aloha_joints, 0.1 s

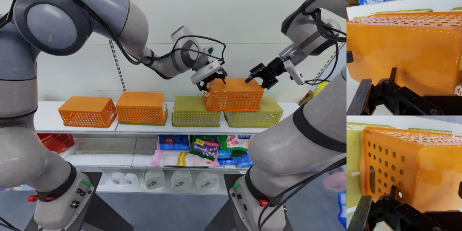R joints 9 -5 -36 -132 33 108 -44, 432 -443 233, 0 61 -79, -6 79 61, 88. L joints -41 28 -14 -99 -36 154 -23, 439 -275 222, 2 -62 -79, 0 79 -62, 88. Camera -210 -63 643, 72 2 -69, 2 -100 -1
[-0.717, 0.495, -0.236, -1.722, -0.627, 2.687, -0.404, 1.00, 0.163, -0.092, -0.620, -2.311, 0.567, 1.878, -0.775, 1.00]

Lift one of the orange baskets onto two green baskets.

[-0.679, 0.449, -0.282, -1.801, -0.698, 2.741, -0.323, 1.00, 0.163, -0.033, -0.633, -2.280, 0.620, 1.837, -0.819, 1.00]
